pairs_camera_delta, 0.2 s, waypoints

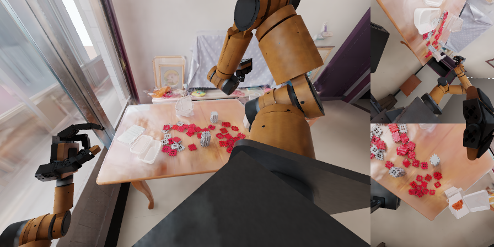R 335 -289 837, 13 72 68, -98 20 -2, 69, tips -96 -71 152, -117 -142 155, -93 -160 152, -38 -90 42, -19 -109 35. L -335 65 463, 97 -19 18, -26 -71 65, 69, tips -93 70 152, -117 143 154, -92 160 151, -37 91 42, -18 109 35. Base. Head -38 42. Camera 686, 0 -75 -66

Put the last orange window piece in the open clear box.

done
